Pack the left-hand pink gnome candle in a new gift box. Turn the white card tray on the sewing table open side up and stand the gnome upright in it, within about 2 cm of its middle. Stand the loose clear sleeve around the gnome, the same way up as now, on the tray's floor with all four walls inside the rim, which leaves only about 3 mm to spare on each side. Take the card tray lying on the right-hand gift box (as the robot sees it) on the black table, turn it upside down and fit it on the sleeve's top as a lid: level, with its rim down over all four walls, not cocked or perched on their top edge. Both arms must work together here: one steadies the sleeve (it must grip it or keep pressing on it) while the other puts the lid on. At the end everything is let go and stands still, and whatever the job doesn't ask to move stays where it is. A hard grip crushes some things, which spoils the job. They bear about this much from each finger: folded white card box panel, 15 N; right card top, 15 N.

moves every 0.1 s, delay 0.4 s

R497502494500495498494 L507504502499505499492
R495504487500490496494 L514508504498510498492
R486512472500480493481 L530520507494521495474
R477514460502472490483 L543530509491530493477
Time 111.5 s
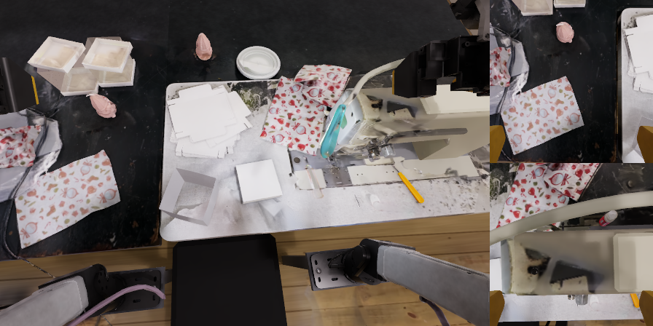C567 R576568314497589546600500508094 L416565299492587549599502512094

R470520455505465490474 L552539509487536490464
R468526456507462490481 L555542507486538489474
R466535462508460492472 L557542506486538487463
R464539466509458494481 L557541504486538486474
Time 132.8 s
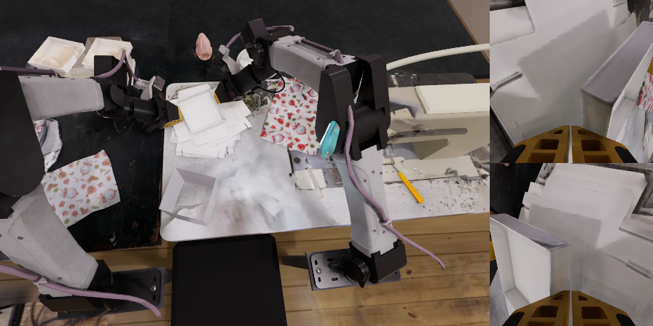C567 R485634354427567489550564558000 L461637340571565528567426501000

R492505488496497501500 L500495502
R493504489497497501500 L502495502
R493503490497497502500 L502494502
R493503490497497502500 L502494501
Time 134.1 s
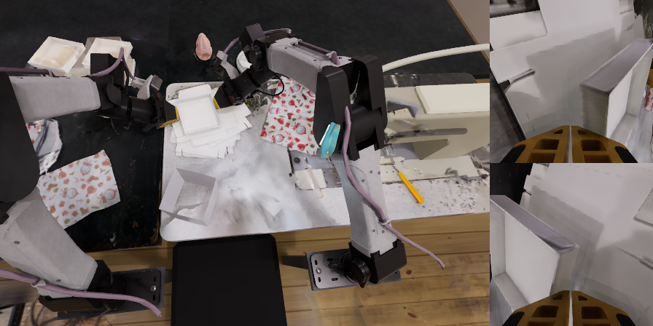C567 R485636350428567483547566558000 L459636339567568529571430502000

R503432456530492493500 L434494497514483530518
R494434440534489492514 L428507496513479535529
R492444434533488490506 L424513494511476537520
R499466436531491489506 L421513493511474538528
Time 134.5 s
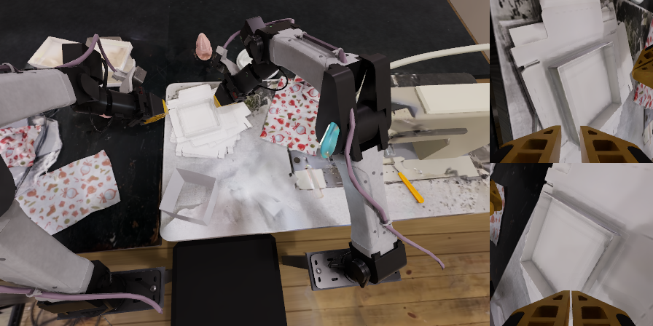C567 R486628346429567480545565561000 L451625338564568536573432499016

R503483441530494488500 L419511492511473538520
R507499441528497488518 L421513493509474535524
R507507442528498489515 L424516493507474533515
R511514460522501490512 L436525498502478526512
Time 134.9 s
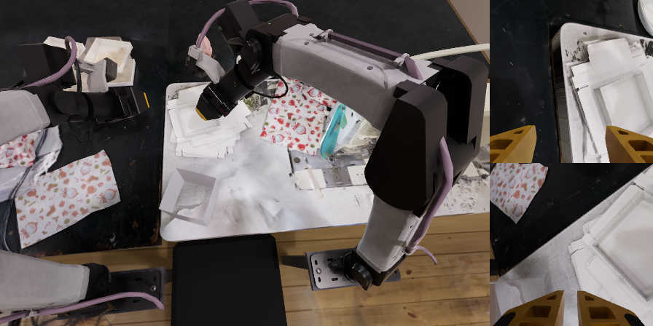C567 R478608322433573490532541586007 L435621339534571562590457499053

R514518479517505492506 L447532502498482520506
R516517503512509494500 L458542507494487512500
R518513514508511496500 L466548507491490508500
R515503518506511498500 L471539505492491505500
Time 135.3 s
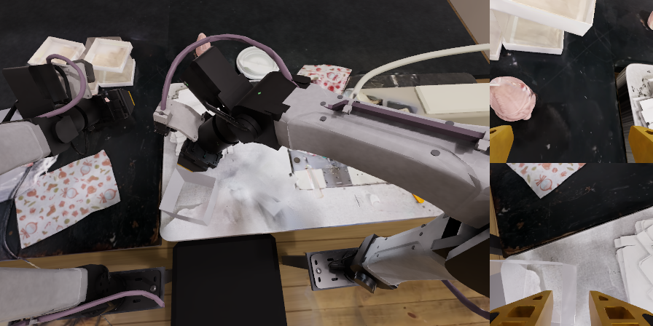C567 R473607294438579500517514598025 L418620341499561579598485513083

R514498516504510499500 L474523507496492505500
R513496515504509499500 L475512506498493505500
R512495514504508500500 L477510503497493504500
R512495514504508500500 L478511500496493504500
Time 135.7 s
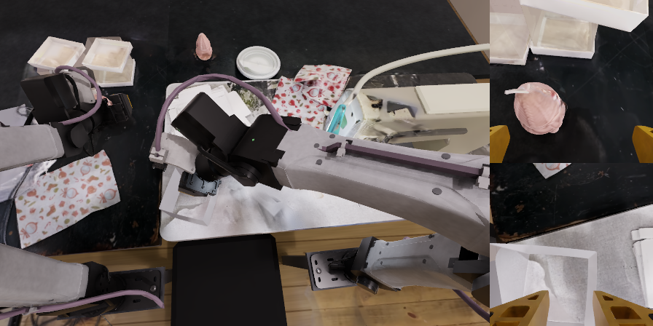C567 R474614289442581506516504599029 L411629344488561579598495519087

R512495513503508500500 L478511499496493504500
R510495512503507500500 L478512498496493504500
R507495509502505500500 L478512498496493504500
R505498508501503500500 L482510498496494503500
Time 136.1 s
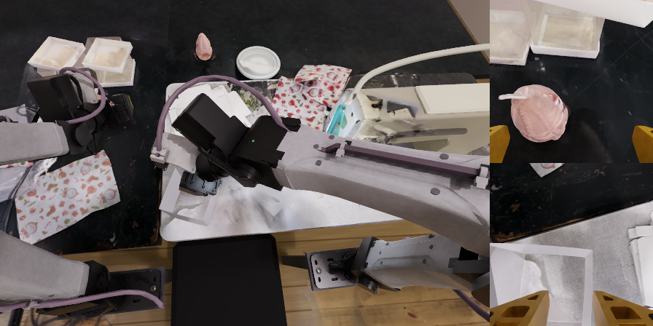C567 R475614289443582508517502598029 L410630346487560579598495520087

R504500505 L489506499498496502500
R502501502 L495502499
L498502499
hold
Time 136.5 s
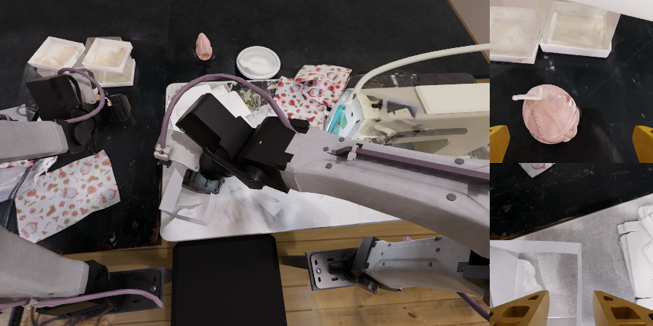C567 R476613291443581513522500598029 L407632346483561577597498524087

hold
hold
hold
hold
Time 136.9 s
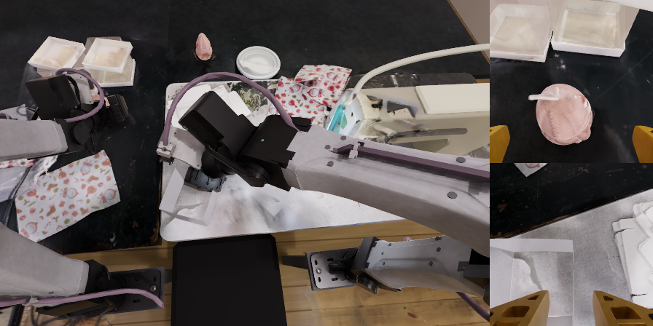C567 R477613292444581514523500597029 L405633346480562576597500526087

R500505500500500500500 L499504505500501500495
R500511501 L497509510500500500495
R500518500500501500495 L494513515500500500492
R500524500499501499495 L493514519501500500492
R501524499498501498493 L493510517501500500492
R501523499498501497495 L495507514501500500495
R501521499498501496492 L498501509502500500492
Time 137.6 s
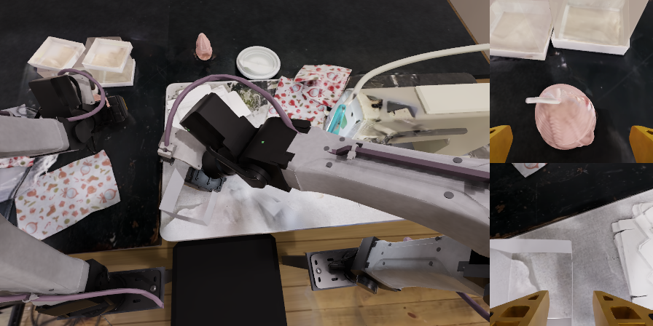C567 R477614292443581514523499597029 L404635347480563575596500526083

R501518499498500496492 L499498505502500500492
R500516500498500496492 L500497503502501500492
R500515500498500497494 L500497503502501500492
R500515500498500497495 L500497503501500500492
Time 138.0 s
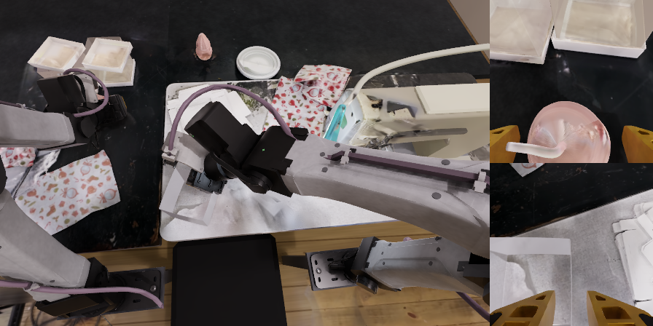C567 R477617292441579516524499597019 L402640352479563575596500527071

R500514500498500497495 L501498502501500500492
R501512499498500497495 L501498502501500500492
R501509499 L501500501501501500492
R501508499 L502500500500501500492
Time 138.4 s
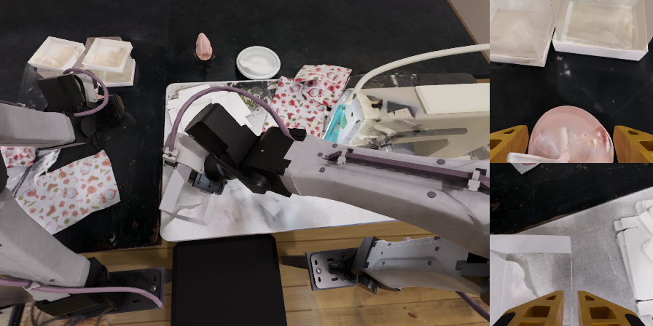C567 R477618292441580515524499597006 L401640353479563575596500527058

R501508499 L501500500500500500495
R501508499499500498506 L501500499500500500495
R501508499 L501500499500500500506
R501508499
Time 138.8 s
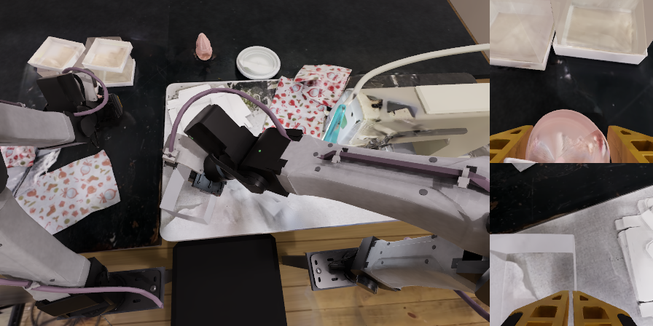C567 R477619293442580515524499597001 L401640353479562576596500527051

R502508499
R502508499
R502500499 L500491497
R502491499 L499482495
R502473499 L498464491
R500457500 L496446489
R503448510502504502500 L503435492505503501500
R504440521505508507500 L512433496507506502500
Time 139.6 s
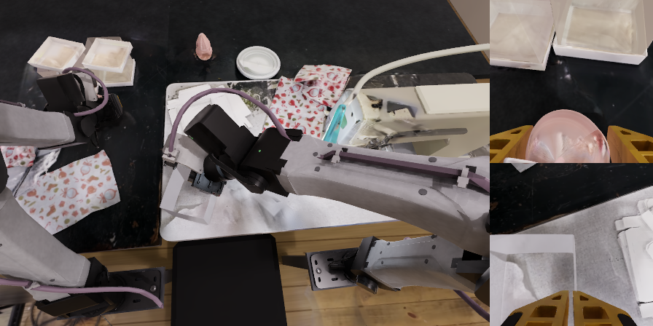C567 R477619292442580515524499597001 L401640353479562575596500527051

R516445535506516508500 L537451499506513501500
R526453543506522508500 L557468500505518501500
R533461548505525506500 L577480500504523500500
R536465548505526505500 L583489494502525500500
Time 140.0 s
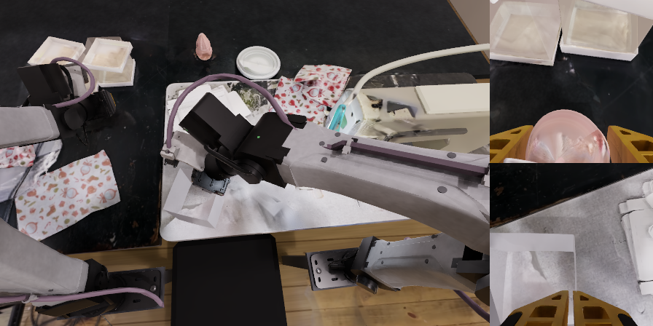C567 R480615292450586511525503597002 L402630348480566572596500527051

R537465548505526505500 L580491493501524500500
R536462548506527505500 L577489493502524500500
R536460549507527505500 L577488492502524499500
R537461549507527505500 L577489491501524499500
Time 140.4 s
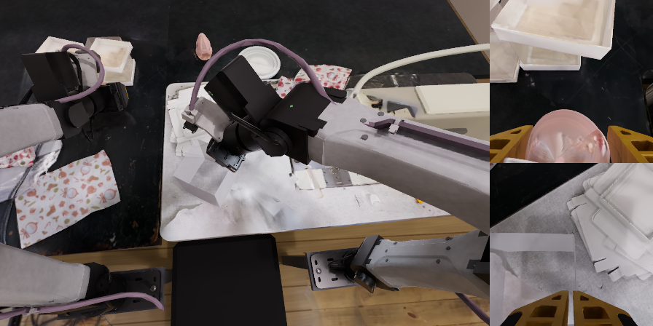C567 R490608305452585523546502589002 L419622349492563577600501510051

R538463548507527504500 L578489490501524499500
R539466548506527504500 L578487493502524499500
R535470545505525503500 L567490497503520499500
R532475542504523502500 L556496501503517499500
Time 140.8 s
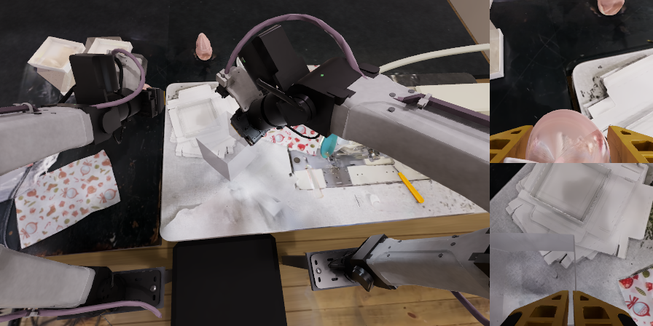C567 R502606318460585534566501575002 L441621349509563577599501487051

R523480531504517501500 L534509501502511499500
R516481523504512502500 L518516502502506499500
R508482514504507502500 L507513502501503499500
R503482510504504502500 L504514497
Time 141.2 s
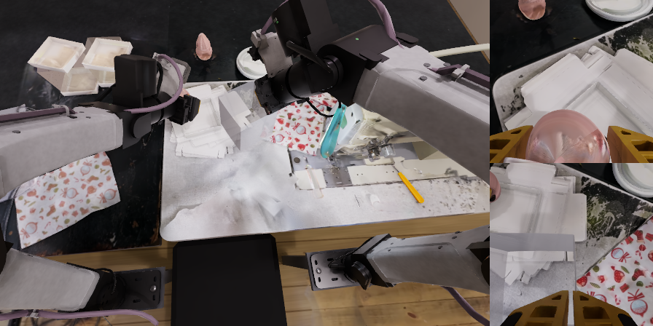C567 R516599334471583547586501551002 L468621345530563571592500462051

R500483507504503501500 L504511495498503500500
R499483506504502501500 L504508494
R499484506504502501500 L504505494
R498484505504501501500 L503505494
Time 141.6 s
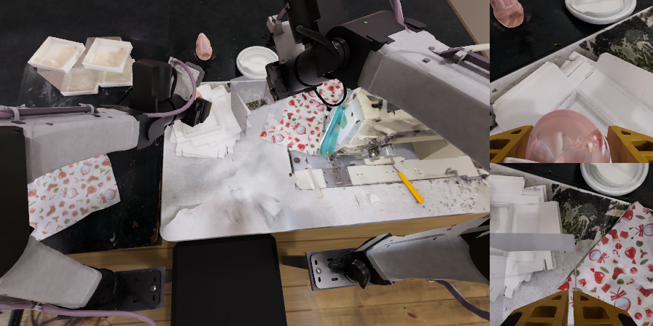C567 R521599340477583550591501541002 L473624347534561571590501457051

R499486504503501501500 L503505494
R499492502 L503505494
R499495501 L503504496
R499498500 L502502498
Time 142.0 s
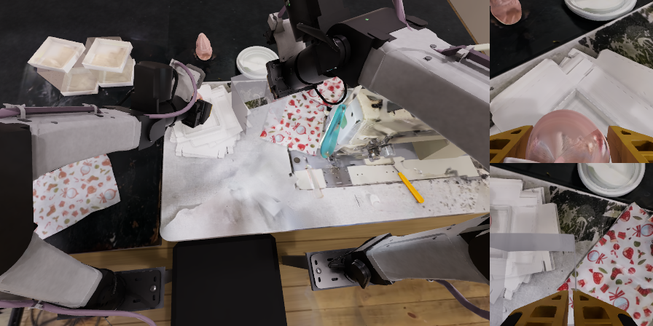C567 R522597340478583552592500539002 L473626347534562571590501456051

L502500499
hold
hold
hold
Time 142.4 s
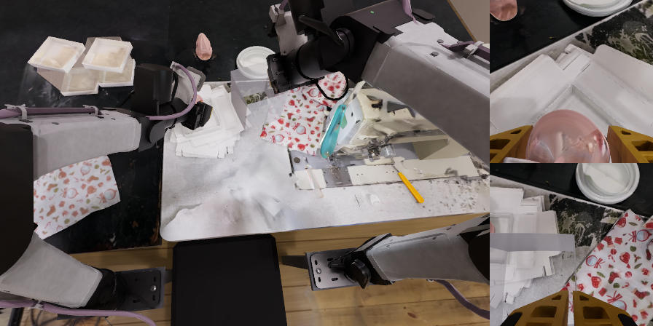C567 R521595341478582553592500538002 L474627346535562570589500455051

L500503497501500500500
L499506495
L498510494
L498511495
L498510497
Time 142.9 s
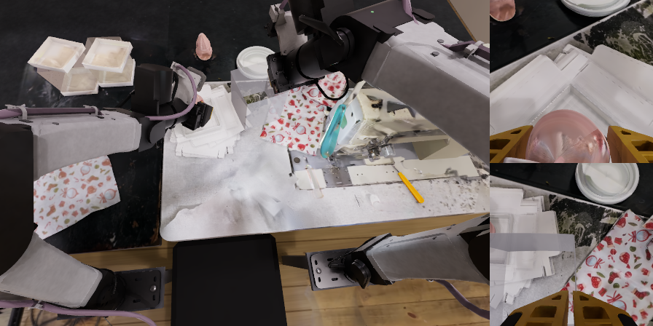C567 R521595341478582553592500538002 L474627346536562570589500454051

L498510498
L499506499
L499503500
L499503499499499501524
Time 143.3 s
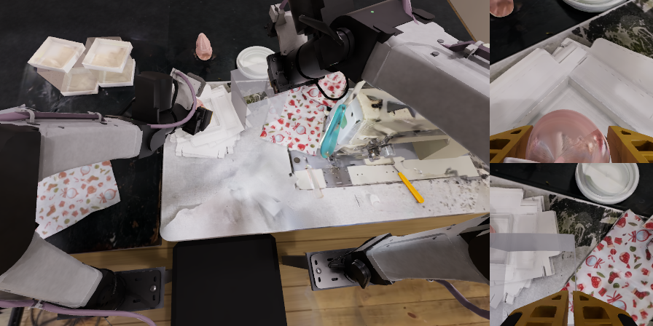C567 R521595341478582553592500538002 L474629344536561570589500454051

L499503499499500501524
L493497493501501504513
R501499500 L486490487503502508500
R495499501500502500500 L476474477509504513500
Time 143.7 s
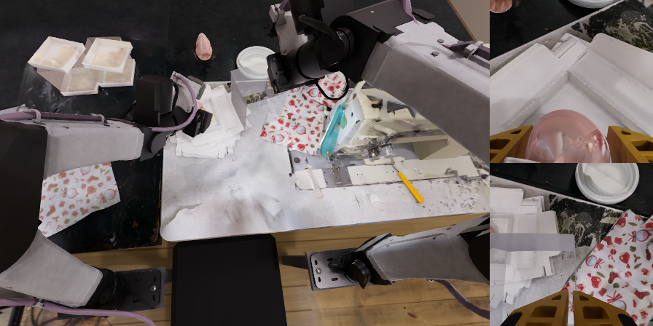C567 R521595341478582553592500538002 L474631344536561570589501454056

R488498501 L469453474516505516500
R472498505500503500500 L459446484524507521500
R456502506499504499500 L451451493529507525500
R446504507498504499500 L440468505532509532495
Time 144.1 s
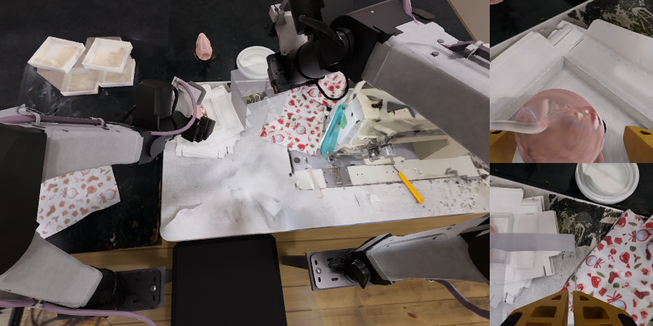C567 R522595341478582553592500538002 L473632340536563569587504451074

R444504508498505498500 L434480512534510538495
R443500511500505499500 L432491515533511542492
R441497513501505500500 L434502513530512543492
R449504513502504502500 L436515509525512543492
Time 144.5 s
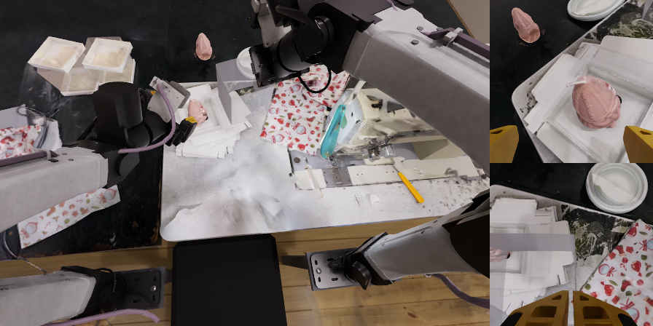C567 R511592342478581554593500538002 L461617335531549581580533450073

R456512514504503503500 L439517508524513542492
R474526512504503504500 L441519509523513541492
R484534510504502504500 L441516513522513539492
R499542502502501505500 L447511520519511532492
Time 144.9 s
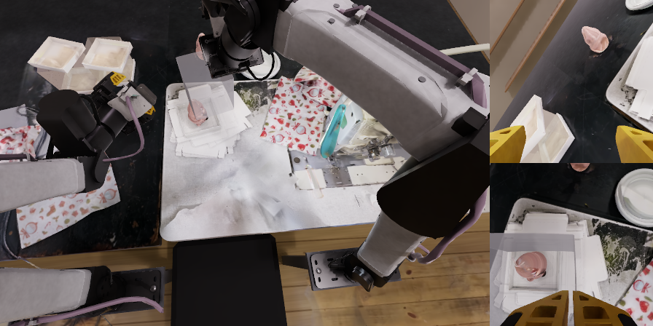C567 R490590345479582553593500537002 L436610342521522595555578470062

R507544494501500506500 L455509523515508525492
R513533488501500507500 L477507528509506515494
R514518486502500508500 L490506531504503507500
R515508489501500506500 L499501530502501503500
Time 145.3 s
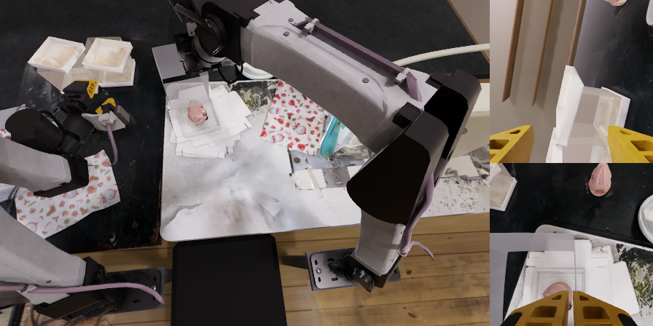C567 R479592350473575560593505536002 L416616345522508597521597487051

R516508490499500503500 L503500530
R514507493 L503500523
R511505494498501501500 L499499518501498500500
R508500496 L495500511
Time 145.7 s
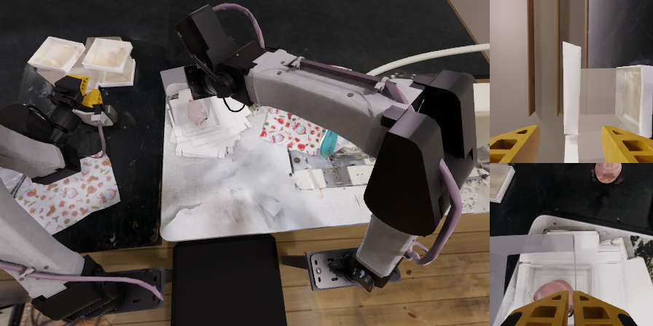C567 R480608348467571562592511537002 L405619354528501596500600499043

R507498496 L493501508500497499500
R508498497 L493501506
R508498497 L493500506
R506497498 L493499506
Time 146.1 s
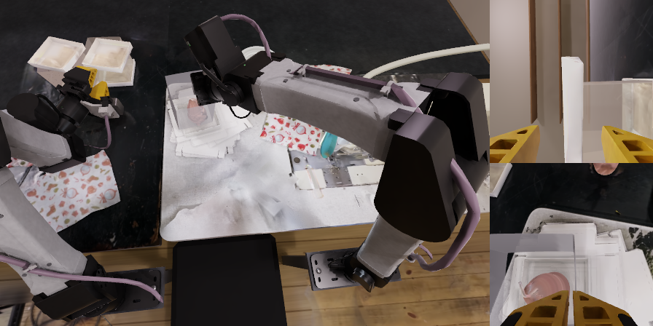C567 R482610347466572561592512537002 L408619360531500595499600500043

R503498499 L494499506
L495499505
R501502499 L496501503
R501502500 L498501502
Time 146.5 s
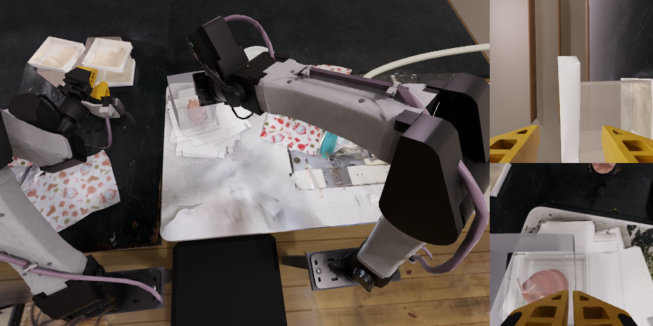C567 R483610346466572561592513536002 L408620361531500595499600500043

hold
hold
hold
hold
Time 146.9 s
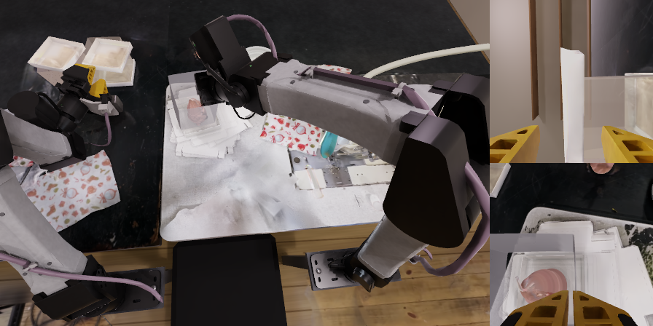C567 R484610346466572561593513536002 L406619362529499596499600501043

R499502501501500500508 L501501503
R499505502 L501501506499499499500
R501512501 L503501510499499500495
R502518499500501499500 L504500512500498500495
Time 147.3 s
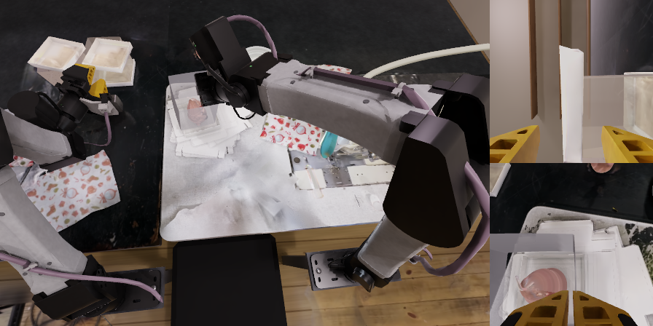C567 R484610346466572561592514536002 L406619362528500596499600501043

R506519497498501497500 L504498513501498500495
R508519495497501495500 L503499513500498500495
R508515496496501493500 L502499510500499500495
R509515496496501492500 L501498508501499501495
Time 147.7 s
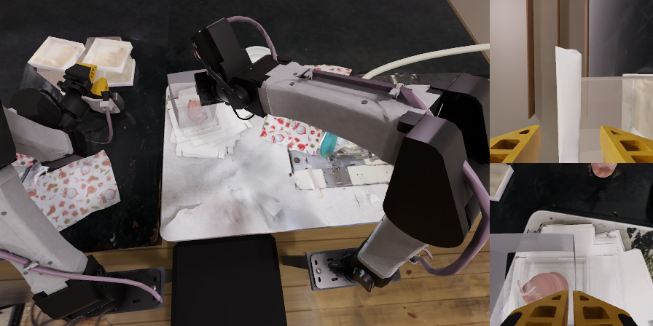C567 R483610346465570562592515536002 L407620364528501596500600499039

R505511500497501491500 L501499504501500501495
R501509503497501491500
R497507506498501491500 L501500500500500501495
R492508508498500491500 L500500500500500501495
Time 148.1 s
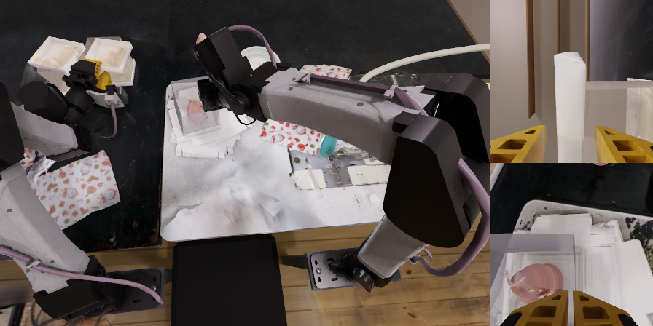C567 R485614345467573560593513535002 L408620368527500596500600500032

R491512507498500491500 L501499500501500501495
R490514507498500490500 L501499500501500501495
R490512507499499492500 L501499500501500501495
R488511507500499493500 L500499500501500501495
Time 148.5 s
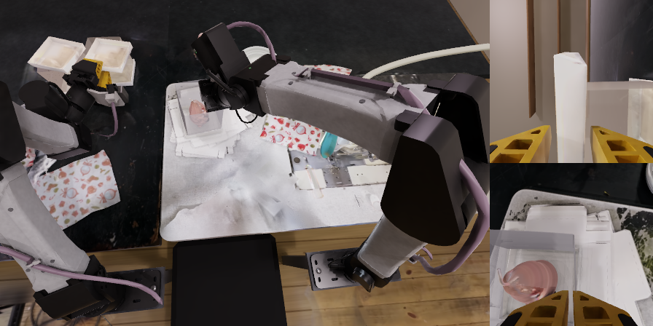C567 R487614344472577557594508534002 L408620369527500596500600500025

R489510505500499495500
R490510503500498495500
R492511502500498496500
R492511501500498496500
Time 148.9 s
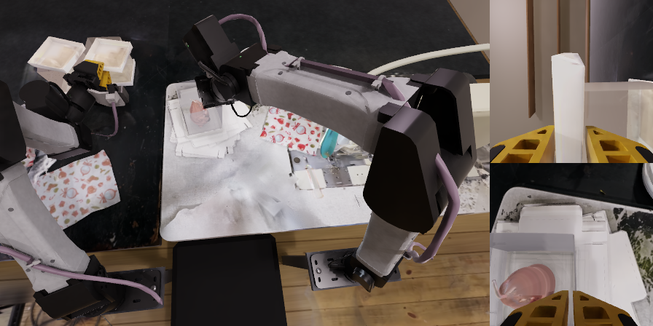C567 R486614346477580556594505532002 L408620369527500596500600500019

R493512501500498496500
R493512501500498496500
R494510501500499496500
R496506500
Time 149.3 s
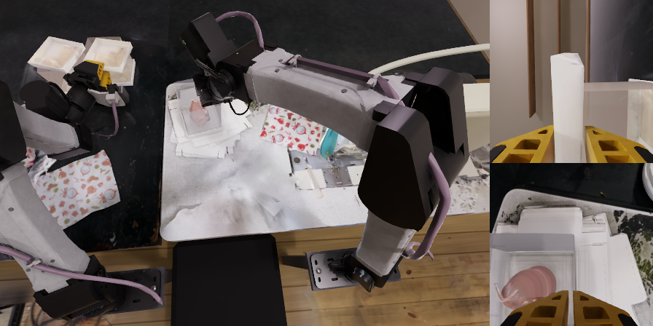C567 R486614347478580556595504532002 L408620369527500596500600500018

R498502500
hold
hold
hold
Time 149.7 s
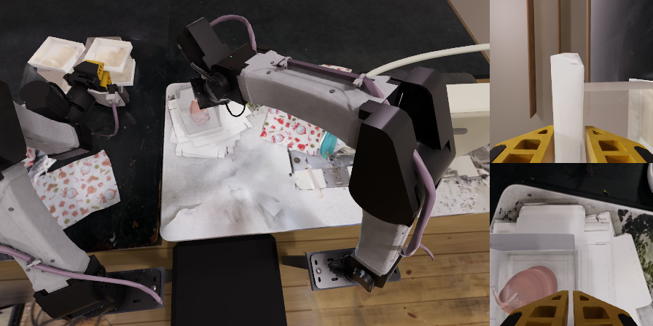C567 R484617347479581556594501534002 L408620369527500596500600500018

hold
hold
hold
hold
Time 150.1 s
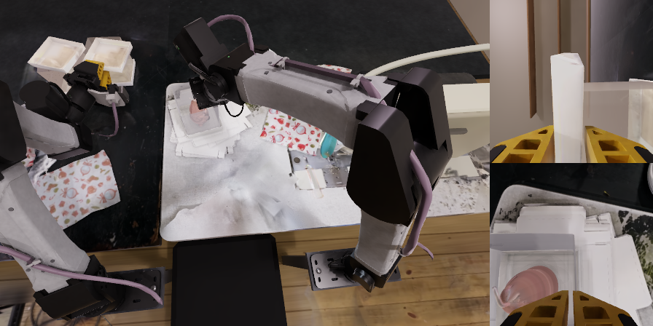C567 R483617347480580556594500534002 L408620369527500596500600500018

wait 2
R501501499499500500514 L500497499499500499500
R502500499499500500510 L500494497498500498500
R502495498499500499512 L501485493496502493500
R503489497499500499507 L502475488494503489500
R502475498 L509466478488506473500
R501463499500499501500 L514460468484508459500
R497451503502498503505 L516459463480509449500
R492444506504497506505 L517462462477509445500
